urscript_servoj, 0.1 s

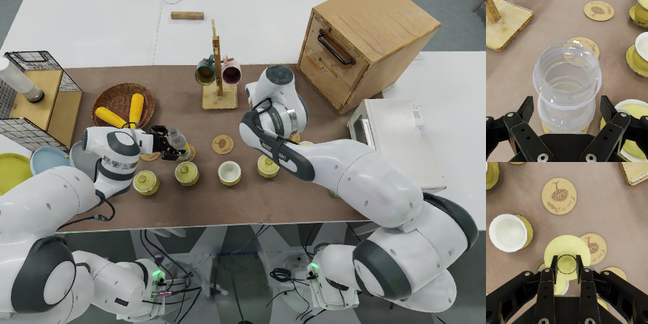R joints -16 -5 43 -121 12 125 -39, 478 -84 180, 8 15 -99, 88 -48 0, 28. L joints -28 -11 16 -147 -70 142 111, 487 200 99, 29 -65 -70, -91 -42 1, 87. Camera 12 -26 1025, 38 -2 -92, -4 -100 0
servoj([-0.2782, -0.0794, 0.7522, -2.1187, 0.2011, 2.1805, -0.6846]) # right
rq_move(172) # right
servoj([-0.4944, -0.1851, 0.2732, -2.5620, -1.2222, 2.4825, 1.9318]) # left
rq_move(2) # left

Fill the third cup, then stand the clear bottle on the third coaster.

servoj([-0.2783, -0.0827, 0.7521, -2.1218, 0.2015, 2.1821, -0.6828]) # right
rq_move(254) # right
servoj([-0.4938, -0.1840, 0.2656, -2.5660, -1.2329, 2.4993, 1.9398]) # left
rq_move(118) # left
